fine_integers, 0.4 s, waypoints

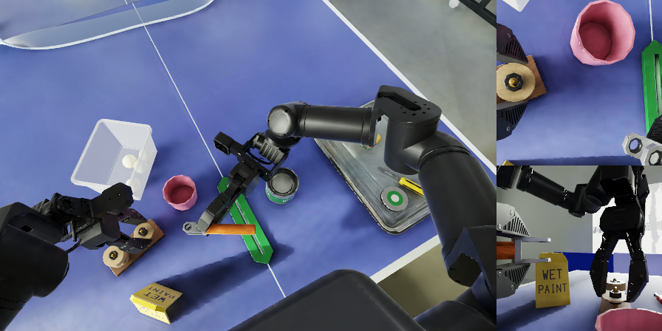R 318 28 134, -44 90 -1, 1 -1 -100, 33. L 403 176 49, -3 -31 -95, -100 8 0, 49. Camera 145 5 756, 39 -20 -90, -45 -89 0
31813,2806,13367,-15517,-3596,3532,3288,40267,17632,4861,19661,-21200,3080,4876

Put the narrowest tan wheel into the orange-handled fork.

31808,2827,13418,-15434,-3654,3633,0,38450,14069,11861,16635,-23386,2767,3596
